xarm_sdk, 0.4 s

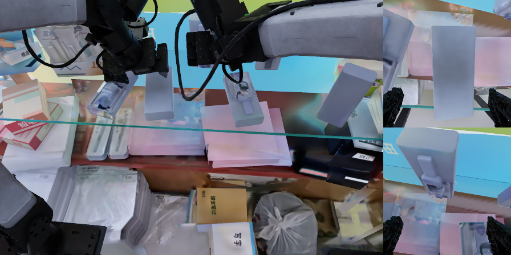R 424 12 127, 73 17 -66, 19 -98 -5, 93. L 359 171 100, 32 -10 -94, 13 -98 15, 94. Camera -81 -4 539, 56 10 -82, 10 -99 -5
right.set_servo_cartesian([423.6, 12.1, 127.3, -175.8, -48.6, 7.7])
right.set_gripper_position(837)
left.set_servo_cartesian([359.0, 171.0, 99.8, 171.1, -17.6, 10.0])
left.set_gripper_position(849)

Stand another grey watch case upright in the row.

right.set_servo_cartesian([373.6, -42.4, 102.7, -171.1, -27.6, 10.8])
right.set_gripper_position(846)
left.set_servo_cartesian([355.3, 153.4, 81.1, 173.5, -9.5, 11.1])
left.set_gripper_position(850)
